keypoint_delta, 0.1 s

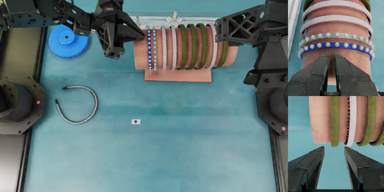R 213 432 269, -6 93 36, -100 -4 -5, 26. L -21 479 301, 84 54 4, 5 1 -100, 0. Camera 690, -2 96 26, 100 2 0

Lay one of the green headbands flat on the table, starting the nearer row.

R492517502519499497510505496 L499509500496506499496506499
